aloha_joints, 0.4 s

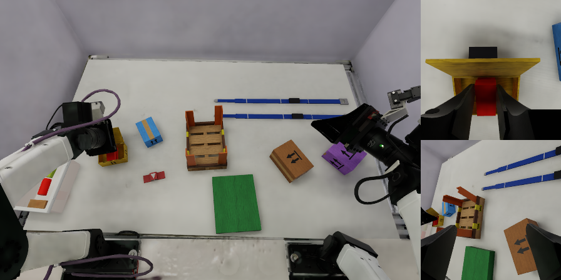R joints -24 57 38 -8 -50 22, 300 -287 216, 83 47 -29, 18 -74 -65, 91. L joints 4 85 44 -20 -4 -6, 312 346 46, 50 11 -86, 22 -97 0, 25. Camera 9 3 706, 45 1 -89, 2 -100 -1
[0.078, 1.476, 0.764, -0.341, -0.066, -0.104, 0.27, -0.425, 0.998, 0.662, -0.133, -0.865, 0.377, 0.99]

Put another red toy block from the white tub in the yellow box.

[0.077, 1.497, 0.762, -0.333, -0.068, -0.104, 0.15, -0.425, 0.998, 0.662, -0.133, -0.865, 0.377, 1.00]
